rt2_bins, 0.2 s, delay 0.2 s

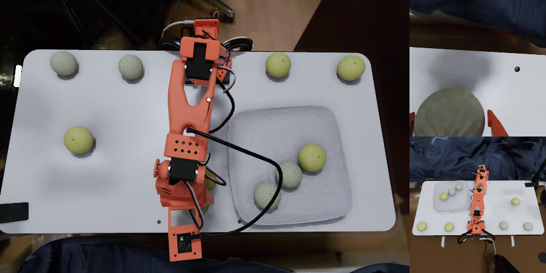R 283 -39 59, 28 -4 -96, 3 -100 5, 50. Camera 269 -19 531, -23 3 -97, 2 100 2

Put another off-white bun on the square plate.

0 113 159 132 128 127 157 152
